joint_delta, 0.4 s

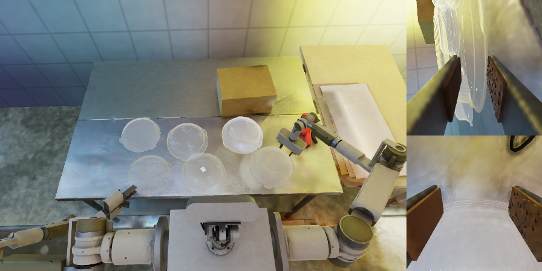R joints -20 46 -71 75 71 78, 544 -430 32, 7 -7 -99, -73 -68 0, 58. L joints 70 5 -101 125 44 -89, 328 411 57, 73 -58 -35, -28 22 -94, 24. Camera -94 34 1317, 51 0 -86, -2 -100 -2

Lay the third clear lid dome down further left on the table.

R500500500500500500499 L461471451491367499501
